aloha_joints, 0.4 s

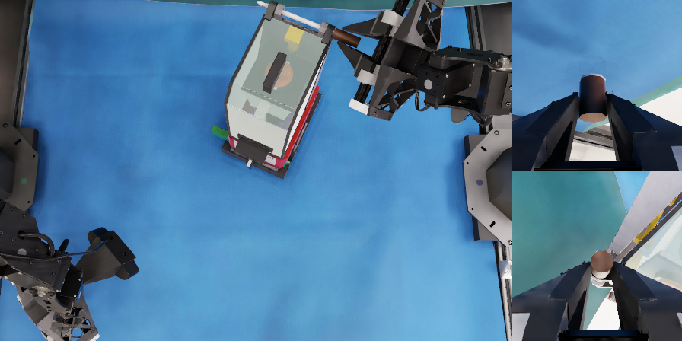R joints -5 -22 35 -48 45 -152, 144 -122 263, 59 54 -61, -81 32 -50, 13. L joints -38 3 46 -39 49 -51, -228 309 43, -33 31 -89, -72 -69 3, 18. Camera -153 3 790, 22 -1 -97, 1 -100 1
[-0.655, 0.047, 0.804, -0.685, 0.864, -0.895, 0.27, -0.084, -0.387, 0.608, -0.841, 0.778, -2.649, 0.20]

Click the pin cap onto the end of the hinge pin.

[-0.515, -0.057, 0.815, -0.500, 0.802, -0.800, 0.00, -0.084, -0.387, 0.608, -0.841, 0.778, -2.649, 0.00]
